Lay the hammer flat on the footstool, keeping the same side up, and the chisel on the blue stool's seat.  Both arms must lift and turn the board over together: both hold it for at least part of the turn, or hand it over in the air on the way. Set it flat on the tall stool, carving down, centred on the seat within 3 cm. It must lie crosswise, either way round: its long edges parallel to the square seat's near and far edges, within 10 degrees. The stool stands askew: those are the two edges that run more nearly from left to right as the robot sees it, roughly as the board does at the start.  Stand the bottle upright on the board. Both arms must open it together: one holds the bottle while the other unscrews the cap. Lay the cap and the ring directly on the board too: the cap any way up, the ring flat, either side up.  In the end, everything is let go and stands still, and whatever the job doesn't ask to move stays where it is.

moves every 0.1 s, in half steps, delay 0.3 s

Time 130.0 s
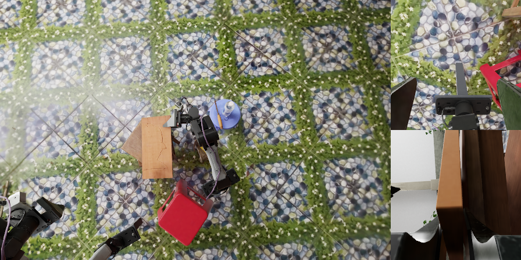C581 R457776303400506501506600499016 L359705202479588542588498548087

R502324478540504502490
R503336471538506500490
R503390474523504498490
R505440481508502499490
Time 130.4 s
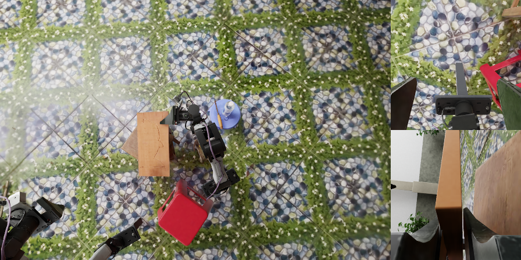C581 R456750304400503505504596526016 L359705202479588542588498548087

R504482488
R505494491493500499490
R505486491494500501490
R505484491
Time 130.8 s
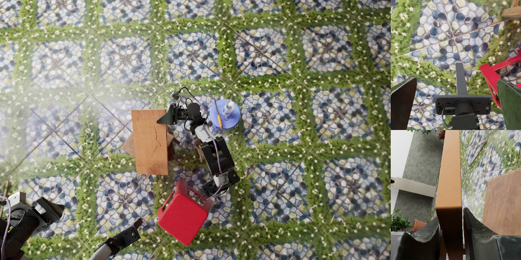C581 R456738302400503507505592538016 L359705202479588542588498548087

R503482490
R503480490
R504480488
R504478488
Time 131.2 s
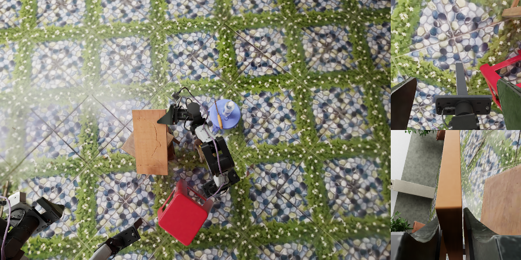C581 R456739303400504508507592537016 L359705202479588542588498548087

R504478488
R504478488
R504478488
R504478488
R503478490
R502474491
R502472494
R502474494
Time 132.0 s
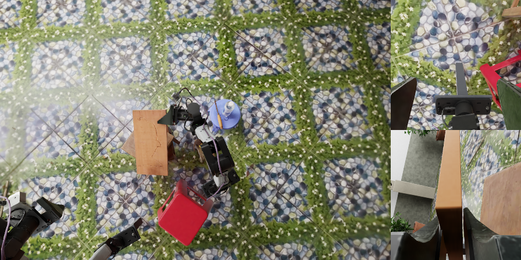C581 R456740302400505508508593536016 L359705202479588542588498548087

R502474494
R502474494
R502474494
R502474494
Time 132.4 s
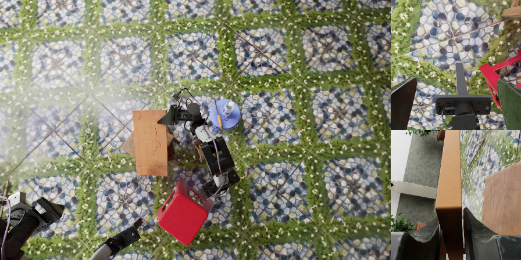C581 R456740302400505508508594535016 L359705202479588542588498548087

R502478494
R502486494
R501494496
hold
hold
